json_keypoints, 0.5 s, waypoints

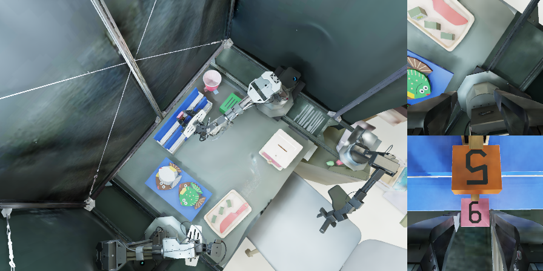R 312 -53 152, 82 2 -57, -1 100 2, 38. L -103 365 234, 0 0 -100, -50 86 1, 52. Camera -40 195 1511, 14 -17 -97, -78 -62 -1
{"right": {"points": [213.7, -55.0, 220.5, 312.7, -81.5, 151.7, 311.9, -23.9, 152.6]}, "left": {"points": [-102.8, 364.2, 354.3, -121.6, 395.7, 234.5, -85.2, 333.5, 234.1]}}

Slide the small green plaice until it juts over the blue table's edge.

{"right": {"points": [213.6, -54.0, 219.6, 312.4, -89.0, 150.4, 311.6, -14.7, 151.5]}, "left": {"points": [-67.7, 333.5, 334.0, -92.5, 360.8, 215.1, -49.1, 310.8, 213.0]}}
